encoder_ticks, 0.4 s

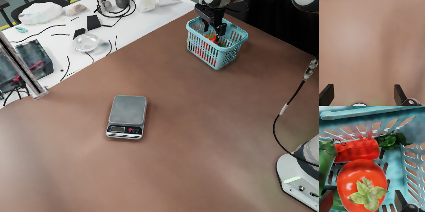R joints -25 40 1 -87 -2 128 -102, 656 -813 95, 1 -3 -100, 98 -21 1, 88. L joints -3 -4 5 -93 -1 84 -9, 504 547 469, -9 -4 -100, 19 -98 2, 88. Camera 149 -3 739, 44 -39 -81, -67 -75 -1
1768,2500,2062,1063,2025,3500,890,88,2017,2001,2100,991,2033,2998,1948,88

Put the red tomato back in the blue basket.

1764,2439,2068,1088,2037,3398,885,88,2017,2001,2100,991,2033,2998,1948,88
